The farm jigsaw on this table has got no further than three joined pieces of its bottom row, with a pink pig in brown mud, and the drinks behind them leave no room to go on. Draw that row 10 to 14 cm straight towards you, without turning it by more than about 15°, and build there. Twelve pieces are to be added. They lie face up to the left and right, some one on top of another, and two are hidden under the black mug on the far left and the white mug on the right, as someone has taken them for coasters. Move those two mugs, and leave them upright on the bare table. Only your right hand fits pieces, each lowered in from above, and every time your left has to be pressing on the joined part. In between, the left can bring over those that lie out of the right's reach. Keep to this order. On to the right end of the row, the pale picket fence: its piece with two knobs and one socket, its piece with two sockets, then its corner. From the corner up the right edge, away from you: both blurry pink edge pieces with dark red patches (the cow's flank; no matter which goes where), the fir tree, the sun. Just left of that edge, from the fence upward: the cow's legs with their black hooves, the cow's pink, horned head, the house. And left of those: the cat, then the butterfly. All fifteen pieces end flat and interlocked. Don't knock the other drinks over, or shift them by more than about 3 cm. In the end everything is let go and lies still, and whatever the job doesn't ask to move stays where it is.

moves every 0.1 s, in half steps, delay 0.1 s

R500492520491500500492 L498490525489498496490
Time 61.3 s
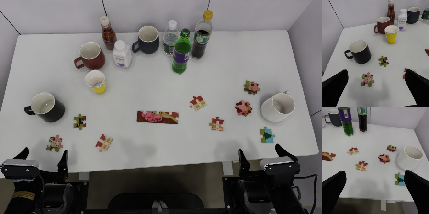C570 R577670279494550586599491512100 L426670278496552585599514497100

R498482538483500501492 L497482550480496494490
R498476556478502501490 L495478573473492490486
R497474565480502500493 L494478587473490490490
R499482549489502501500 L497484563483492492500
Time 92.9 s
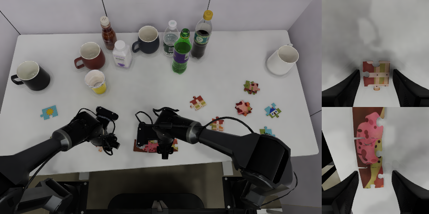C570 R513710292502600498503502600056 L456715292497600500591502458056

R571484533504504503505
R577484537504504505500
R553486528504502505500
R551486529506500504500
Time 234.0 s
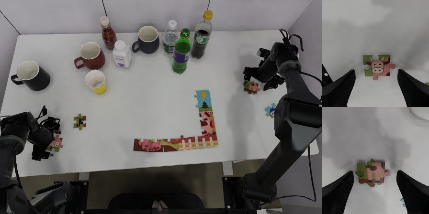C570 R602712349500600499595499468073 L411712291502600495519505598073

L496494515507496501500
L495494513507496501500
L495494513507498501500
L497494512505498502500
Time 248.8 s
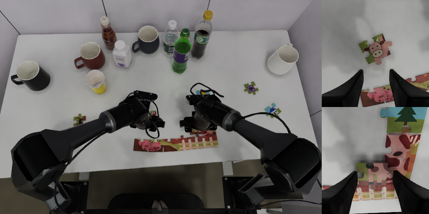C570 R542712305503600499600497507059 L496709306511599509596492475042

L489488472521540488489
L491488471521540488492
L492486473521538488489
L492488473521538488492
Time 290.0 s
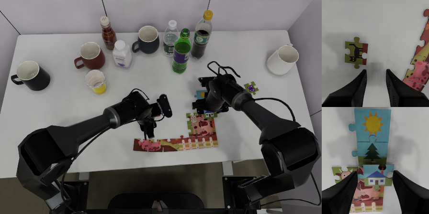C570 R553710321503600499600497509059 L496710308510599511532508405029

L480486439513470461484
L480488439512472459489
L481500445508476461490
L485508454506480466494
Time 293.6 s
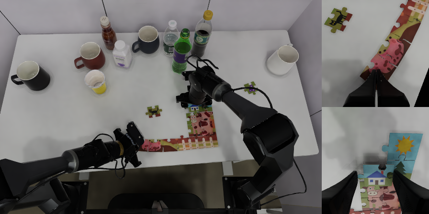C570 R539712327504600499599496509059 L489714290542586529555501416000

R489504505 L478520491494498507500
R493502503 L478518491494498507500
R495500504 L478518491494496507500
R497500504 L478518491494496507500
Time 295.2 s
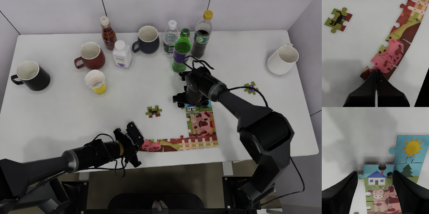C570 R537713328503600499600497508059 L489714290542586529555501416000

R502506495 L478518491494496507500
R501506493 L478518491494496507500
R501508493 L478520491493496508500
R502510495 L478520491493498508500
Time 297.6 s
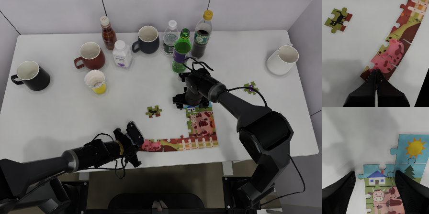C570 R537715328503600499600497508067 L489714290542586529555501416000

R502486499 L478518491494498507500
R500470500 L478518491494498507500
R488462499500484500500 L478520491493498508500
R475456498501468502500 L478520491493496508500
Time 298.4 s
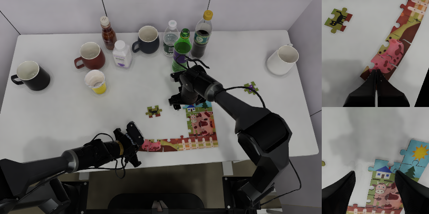C570 R532710327504600499595497530067 L489714290543586529555501416000

R463488497501450502500 L478518491494498507500
R463490497501450502500 L480518490494498507500
R463492495501450502500 L478520491494496507500
R463492497501450502500 L478520491493496508500
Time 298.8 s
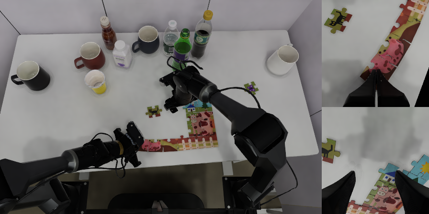C570 R525709326502600500582498558067 L489714290543586528555501416000

R463492497501450502500 L478518491493496508500
R463490495501450502500 L478518491495498509500
R463492495500450500495 L480518490494498507500
R463492495500450500495 L478518491494496507500
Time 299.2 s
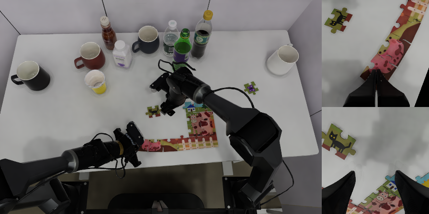C570 R520709326502600501565498576066 L489714290543586529555501416000

R463492495501452502500 L478518491494496507500
R463492495501450502500 L478520491493496508500
R463490495501450502500 L478520491493496508500
R463490495503450501500 L478518491494498507500
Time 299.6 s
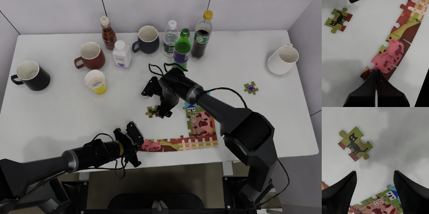C570 R514709325501600501540499592063 L489714290543586529555501416000

R463492495503450501500 L478518491494498507500
R463492495500450500500 L478520491493498508500
R463494497503450501500 L478520491493498508500
R465494496504452503500 L478518491494498507500
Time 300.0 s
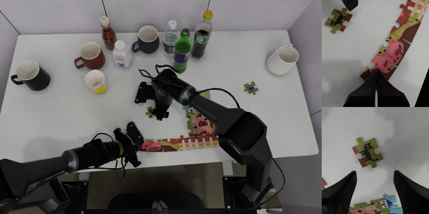C570 R508709324500600502513498599063 L489714290543586528554501416000

R474494497504466503500 L480518490494496507500
R475496498502470504500 L479520488493496508500
R476496500502472504500 L478520491493496508500
R474498501501470502500 L478518491495498509500
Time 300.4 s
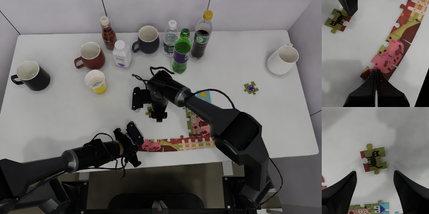C570 R505709323500600502497498600063 L489714290543586528555501416000

R480496500503478501500 L478518491494498507500
R485498501501484502500 L478520491493496508500
R487502501500488500500 L478520491493498508500
R487506501500488500500 L478518491493496508500
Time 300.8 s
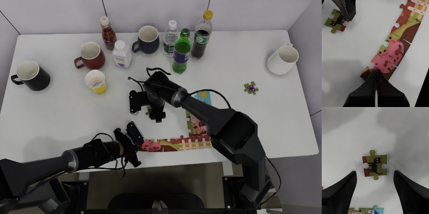C570 R503711323500600502486498599063 L489714290543586528555501416000

R487506501500490500500 L478518491494498507500
R491500500500492500500 L480518490494496507500
R492494502 L480518490494496507500
R495492503 L478520491493496508500
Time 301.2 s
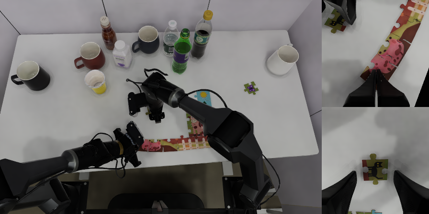C570 R502713323501600501482499598063 L489714290543586529555501416000

R495492503 L478520491493498508500
R496492502 L478518491494498507500
R496492502 L478518491494498507500
R496492502 L478520491493496508500
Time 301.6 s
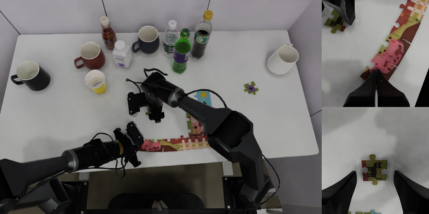C570 R501712323500600501481499598063 L489714290543586528554501416000

R498494501 L478520491493496508500
R499496498 L477518489493496508500
L479518488493496508500
L480518490494496507500
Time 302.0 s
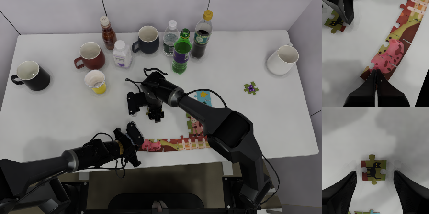C570 R501712323500600501481499598063 L489714290543586528554501416000

L478518491494496507500
L478518491494496507500
L478520491493498508500
L478520491493498508500
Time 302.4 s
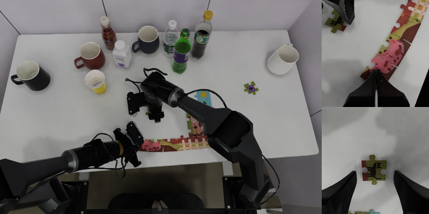C570 R501712323500600501481499598063 L489714290543586529555501416000

R501506497 L478518491495498509500
R501512497497500499500 L477518489494498507500
R501516497 L478518491493496508500
R499516498496500497500 L478518491493498508500
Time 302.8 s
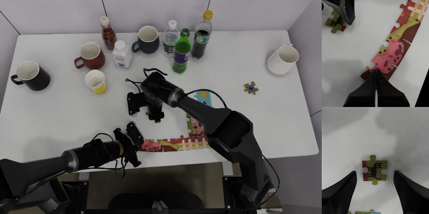C570 R501712323500600501481499598063 L489714290543586529554501416000

R502520499 L477520489493496508500
R502524499 L480518490494496507500
R500520500 L480518490494496507500
R500516500 L478518491494496507500
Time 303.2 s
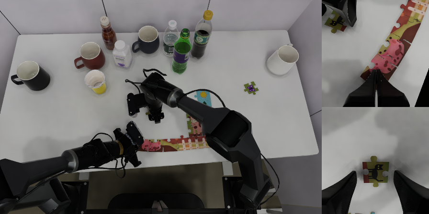C570 R501714322501600500481500598063 L489714290543586529555500416000

R500516500 L478520491493498508500
R502514499 L478520491493498508500
R500514500 L477518489494498507500
R500512500 L480518490494496507500
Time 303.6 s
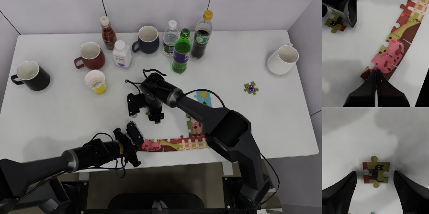C570 R501714322502600499481501598063 L489714290543586528555501416000

R500512500 L478520491493496508500
R500510500 L478520491493496508500
R500506500 L477518489495498509500
R498504501 L479518488494498507500
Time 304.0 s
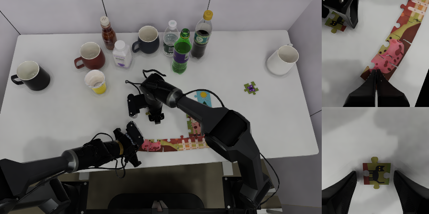C570 R501715322502600499481501598062 L489714290543586529555500417000

R500504500 L478520491493496508500
L478520491493498508500
L478518491493498508500
R500504500502500499475 L478518491494498507500
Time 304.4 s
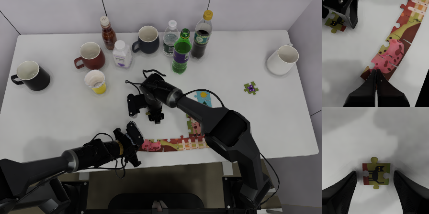C570 R501715322502600499481501598062 L489714290543586529555501416000

R500504500502500499475 L480518490494496507500
R501488502504500503488 L480518490494496507500
R502472504504500505494 L478520491493496508500
R511462495504502503494 L478520491493498508500
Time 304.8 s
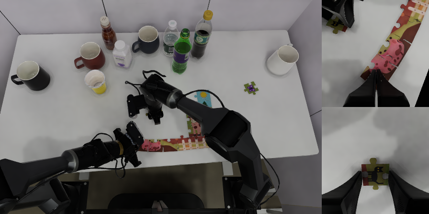C570 R501715322501600500480501598044 L489714290543586529555501416000

R523454487503504501494 L478518491493498508500
R543454473500506500490 L479518488493498508500
R559460461498506501490 L480518490494496507500
R569472454497508499490 L480518490494496507500
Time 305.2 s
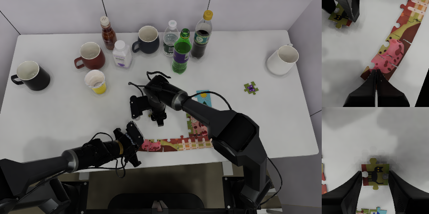C570 R507711317502600499481501598044 L489714290543586528555500416000

R572480455498508501490 L478518491494496507500
R564484461498510501490 L478520491493498508500
R555488467499508503490 L478520491493498510500
R546490472499508503490 L477518489495498509500
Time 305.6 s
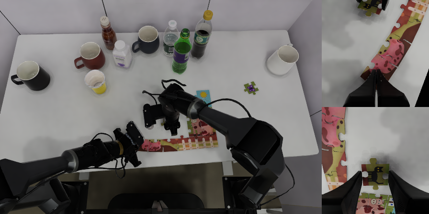C570 R518710309503600496484504599044 L489714290543586528555501416000

R540492477499508503490 L480518490494496507500
R534492482501506502490 L480518490494496507500
R526492485502506504490 L478518491493498508500
R515488495 L478520491493498508500
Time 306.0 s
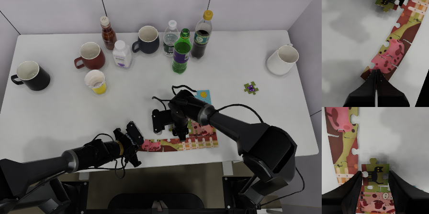C570 R524711304503600495486505599044 L489714290543586529555501416000

R511492499 L478520491493498508500
R509494500 L480518490494496507500
R510498498 L480518490494496507500
R510498498 L478518491493496508500
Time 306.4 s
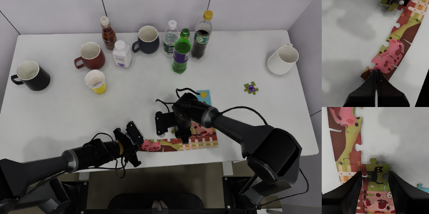C570 R526712303503600495487505599044 L489714290543586529555501416000

R509498500 L477520489493498508500
R509498500 L477520489493498508500
R505494502 L480518490494498507500
R502490504 L478518491494496507500
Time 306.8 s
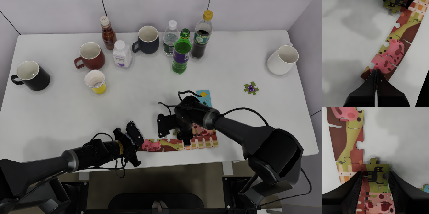C570 R527714302503600495487505599044 L489714290543586529555501416000

R501486506 L478518491494496507500
R501486506 L477520489493496508500
R500488504 L478520491493498508500
R501492502 L477520489493498508500
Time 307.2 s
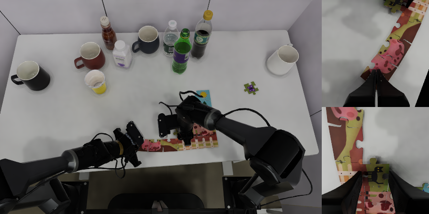C570 R527713302502600496488504599044 L489714290543586529555501416000

R499494503 L479518488494498507500
R499496503 L480518490494496507500
L478520491493496510500
L477520489493498508500
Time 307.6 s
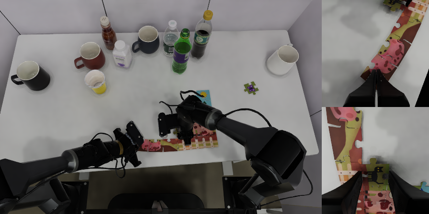C570 R527713303501600497488503599044 L489714290543586529555501417000

L478518491493498508500
L480518490494498507500
L480518490494496507500
L480518490494496507500
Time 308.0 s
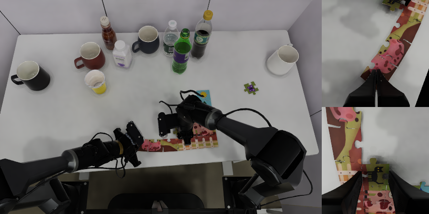C570 R527713303501600497488503599044 L489714290543586529555501416000

L477520489493496508500
L477520489493498508500
L478520491493498508500
L477518489493498508500
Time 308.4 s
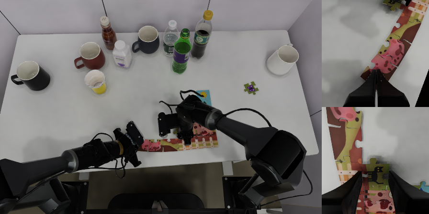C570 R527713303501600497488504599044 L489714290543586529555501416000

L480518490494498507500
L480518490494496507500
L480518490494496507500
L477520489493496508500
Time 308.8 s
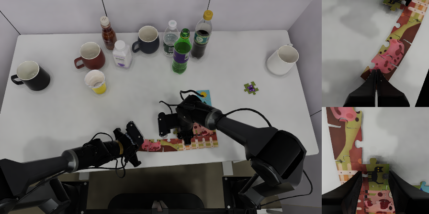C570 R527713303501600497488503599044 L489714290543586529555500416000

L478518491493498508500
L478518491495498509500
L480518490494498507500
L480518490494496507500
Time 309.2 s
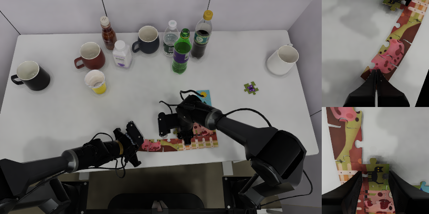C570 R527713303501600497488504599044 L489714290543586529555501416000

R504502498499504498490 L478518491493498508500
R505506496499506498490 L478520491493496508500
R505508496 L481518489494498507500
R505512496 L481516489494498507500
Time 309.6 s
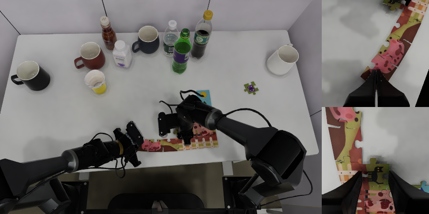C570 R527713303501600497490504599044 L489714290543586529555501416000

R505510496 L480518490494498507500
R504510498 L480518490494498507500
R504508498 L481516491494498507500
R504508498 L480518490494498507500
R503510496 L481518489494498507500
R503512496 L481516489494498507500
R502516499 L481516489494498507500
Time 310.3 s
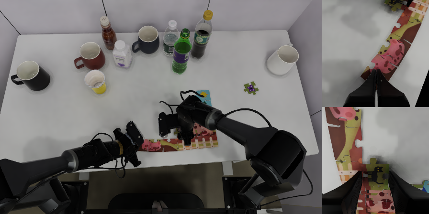C570 R528713302502600496491504599044 L489714290543586529555500417000

R500516500 L480518490494498507500
R500514500 L481518491494498507500
R502510499 L481518491494498507500
R502508499 L480516490494498507500
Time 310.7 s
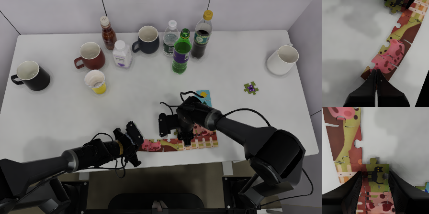C570 R528714302502600496491504599044 L489714290543586529555500417000

R500506500 L481516489494500507500
R500506500 L481518489494500507500
R500506500 L481518489494500507500
R500504500 L481516489494498507500
